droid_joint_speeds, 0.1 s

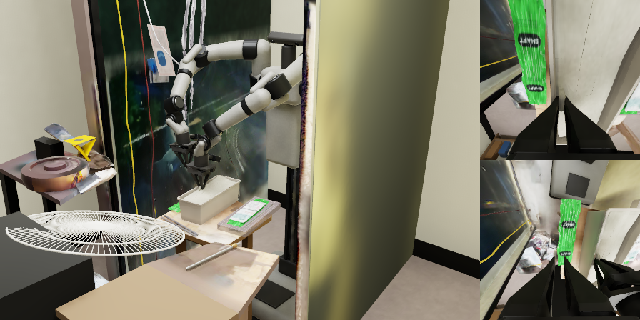R joints -80 51 -95 -88 -62 -52 -15, 360 -219 141, -3 14 -99, -16 98 15, 14. L joints -77 -2 -100 -66 -11 -15 -54, 400 -96 90, 0 0 -100, -18 98 0, 9. Camera 1645 1198 853, -71 -62 -34, -66 75 0

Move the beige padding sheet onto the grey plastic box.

[0.00, 0.00, 0.00, 0.00, 0.00, 0.00, 0.00, 0.80, 0.01, 0.01, 0.00, 0.00, 0.01, -0.01, 0.01, 1.00]
